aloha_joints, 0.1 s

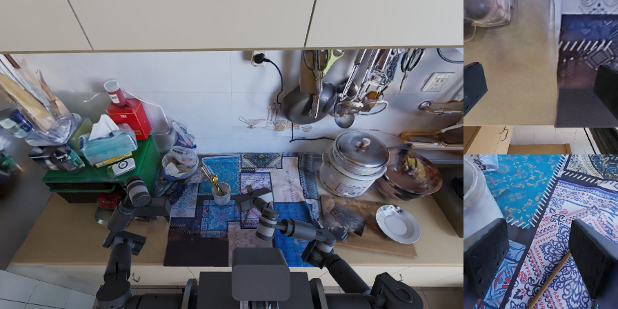R joints 154 -108 22 81 16 -90 -122, 500 -7 109, 68 25 -69, 34 -94 0, 47. L joints -136 -67 119 -115 -61 136 -57, 367 406 98, -3 -2 -100, -1 -100 2, 86. Camera -48 46 1062, 64 2 -77, 1 -100 -2
[-2.374, -1.168, 2.072, -2.004, -1.057, 2.381, -0.988, 1.00, 2.681, -1.876, 0.386, 1.412, 0.274, -1.573, -2.133, 0.54]

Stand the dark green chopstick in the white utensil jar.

[-2.374, -1.168, 2.072, -2.004, -1.057, 2.381, -0.988, 1.00, 2.739, -1.903, 0.432, 1.279, 0.350, -1.677, -2.059, 0.56]
